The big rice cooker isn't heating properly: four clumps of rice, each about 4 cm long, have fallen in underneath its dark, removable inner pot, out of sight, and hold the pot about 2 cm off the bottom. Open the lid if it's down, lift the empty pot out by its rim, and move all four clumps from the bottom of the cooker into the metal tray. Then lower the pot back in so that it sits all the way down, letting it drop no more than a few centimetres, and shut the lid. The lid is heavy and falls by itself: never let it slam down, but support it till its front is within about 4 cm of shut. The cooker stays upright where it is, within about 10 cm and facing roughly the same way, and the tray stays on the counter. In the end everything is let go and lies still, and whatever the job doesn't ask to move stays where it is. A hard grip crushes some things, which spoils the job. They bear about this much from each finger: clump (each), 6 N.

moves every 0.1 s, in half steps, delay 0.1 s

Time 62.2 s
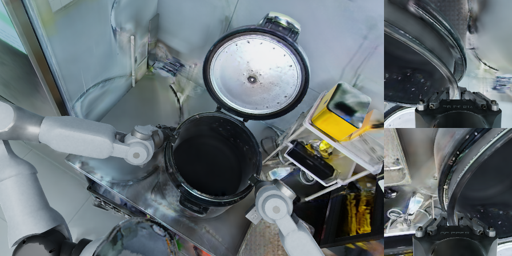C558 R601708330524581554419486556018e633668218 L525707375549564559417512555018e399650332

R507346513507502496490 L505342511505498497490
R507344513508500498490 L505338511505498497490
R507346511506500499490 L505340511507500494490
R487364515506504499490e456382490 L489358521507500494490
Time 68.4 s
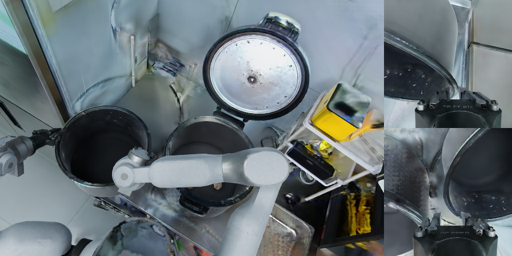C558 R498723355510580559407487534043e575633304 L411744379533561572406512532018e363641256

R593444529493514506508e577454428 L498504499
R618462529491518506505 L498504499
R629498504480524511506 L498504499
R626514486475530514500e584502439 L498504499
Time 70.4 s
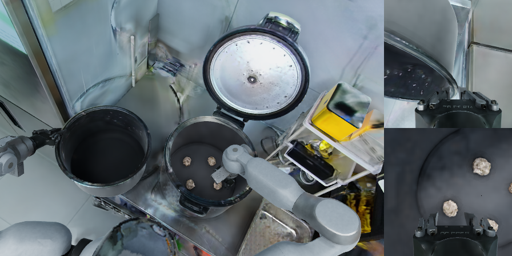C558 R581770340508600505441501580056e622650273 L411744379533561572406512532018e363641256

R499498506 L498504499
R501498506 L498504499
R501498506 L498504499
R499498506 L498504499
R501498504 L498504499
L498504499
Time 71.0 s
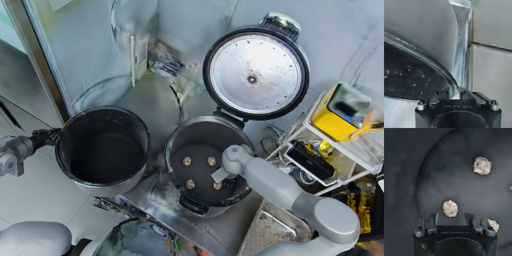C558 R581770340509599506441501581056e621651274 L411744379533561572406512532018e363641256

L498504499
L498504499
L498504499
L498504499
L498504499
R500510500 L498504499
R502520500 L498504499
R503542497 L498504499
R505556497 L498504499
R505556495 L498504499
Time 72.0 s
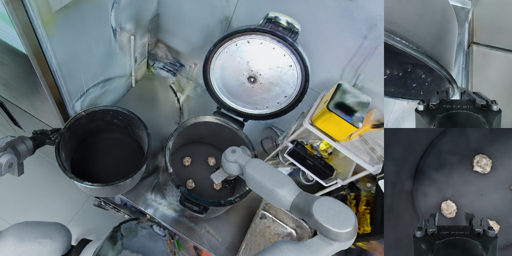C558 R582777341508599507441500581056e621653276 L411744379533561572406512532018e363641256

R505548497 L498504499
R503530497 L498504499
R503518495 L498504499
R501508498498500500495 L498504499
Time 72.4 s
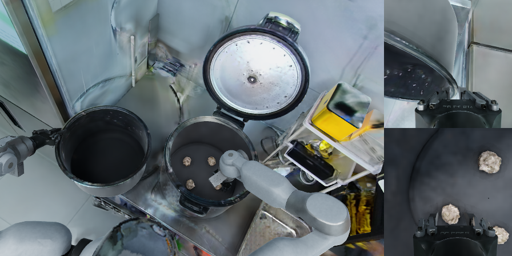C558 R582782341508599506441500581056e621656278 L411744379533561572406512532018e363641256

R501506498498500500495 L498504499
R499504496498500500495 L498504499
R499504496498500500495 L498504499
R499504496500500500495 L498504499
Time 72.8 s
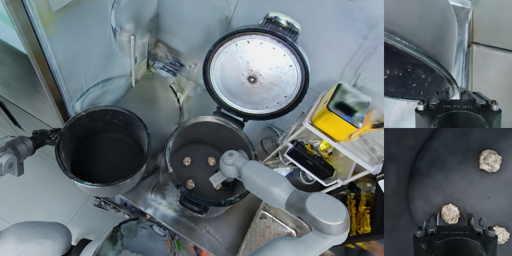C558 R583782342508599506441500581050e621656278 L411744379533561572406512532018e363641256

R499504496500500500495 L498504499
R499502496498500500495 L498504499
R499502496498500500495 L498504499
R500502500500500498495 L498504499
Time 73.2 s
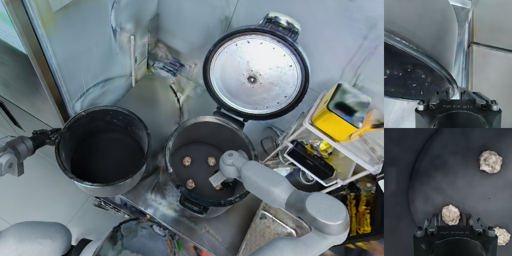C558 R583783341508600506441500581043e621656279 L411744379533561572406512532018e363641256

R500500500500500500495 L498504499
R500500498500500500495 L498504499
R500500498500500500495 L498504499
R500500500500500500495 L498504499
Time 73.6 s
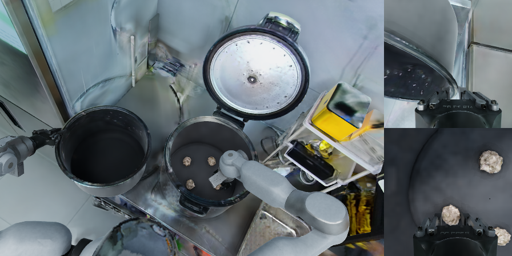C558 R582783341508600505441500581037e621656279 L411744379533561572406512532018e363641256

R500500502500500500495 L498504499
R500500502500500500495 L498504499
R500500500500500500495 L498504499
R500500500500500500495 L498504499
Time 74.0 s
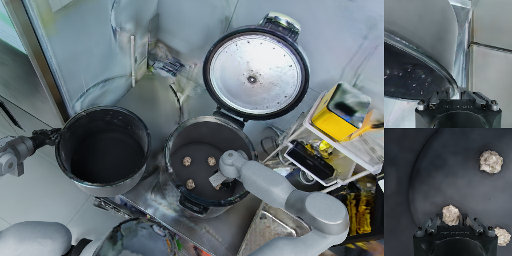C558 R583783341508600506441500581032e621656279 L411744379533561572406512532018e363641256

R500500500500500500495 L498504499
R500500500500500500495 L498504499
R498472499500500500509 L498504499
R495444497 L498504499
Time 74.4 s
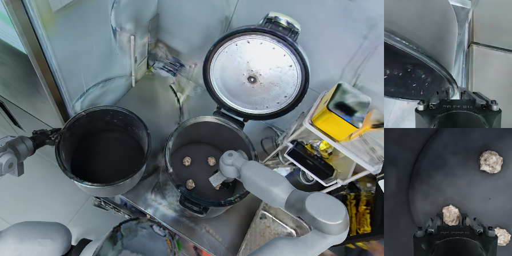C558 R583782340509600505441501581032e621654277 L411744379533561572406512532018e363641256

R489400498 L498504499
R487374497 L498504499
R488386503 L498504499
R490414502 L498504499
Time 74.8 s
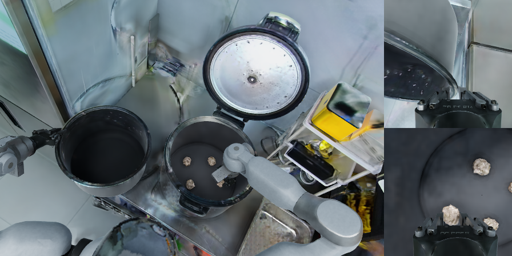C558 R581761340508600505441501581032e622648272 L411744379533561572406512532018e363641256

R496456499 L498504499
R497482503 L498504499
L498504499
L498504499
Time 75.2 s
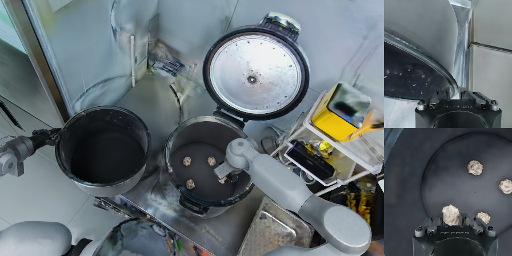C558 R580755339508600505441500581032e622645268 L411744379533561572406512532018e363641256

L498504499
L498504499
L498504499
L498504499
L498504499
L498504499
L498504499
L498504499
L498504499
R500488500 L498504499
R500474502 L498504499
R500442508 L498504499
R501416512 L498504499
R512388514504504499500e484446467 L498504499
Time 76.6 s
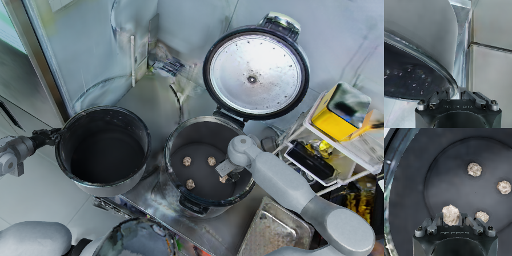C558 R580745339508600504441501581032e621641265 L411744379533561572406512532018e363641256

R518376508504506499500e480438460 L498504499
R542378494503514497500 L498504499
R556390478501522498500 L498504499
R577416459502528500500 L498504499
